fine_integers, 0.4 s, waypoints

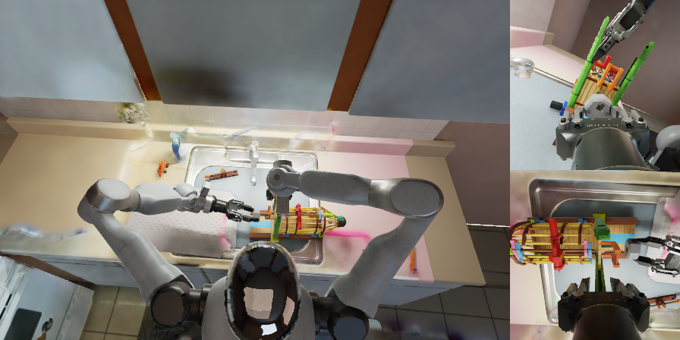R 418 -50 178, 26 1 -97, -5 100 0, 39. L 377 31 103, -8 -96 -27, -91 -4 42, 51. Camera -95 11 1228, 52 3 -85, 6 -100 1
41763,-5018,17796,-692,28819,122,3881,37743,3054,10305,15699,-10842,7146,5109

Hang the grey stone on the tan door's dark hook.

41989,-4983,16622,-712,28827,89,3784,37309,2360,9808,15724,-10009,6754,1036
